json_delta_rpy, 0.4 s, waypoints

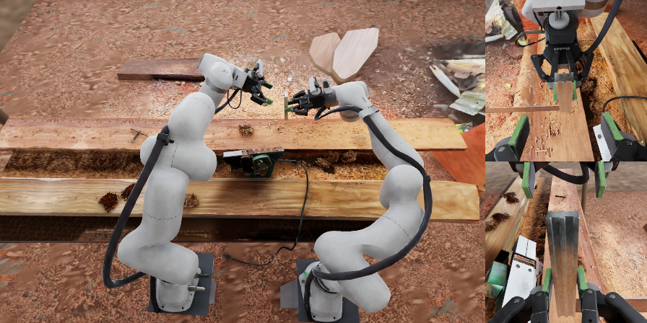R 719 -136 255, -4 93 -36, 100 5 1, 29. L 719 -54 328, 1 -87 -50, -100 -2 1, 82. Camera -125 41 1246, 48 1 -88, 6 -100 1

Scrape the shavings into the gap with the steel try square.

{"right": {"position": {"x": 0.0, "y": 1.1, "z": -0.1}, "rotation": {"roll": 0.4, "pitch": 0.1, "yaw": 0.0}, "grip": 0.00}, "left": {"position": {"x": 0.2, "y": -66.9, "z": -32.4}, "rotation": {"roll": 0.3, "pitch": -0.6, "yaw": -0.3}, "grip": 0.65}}
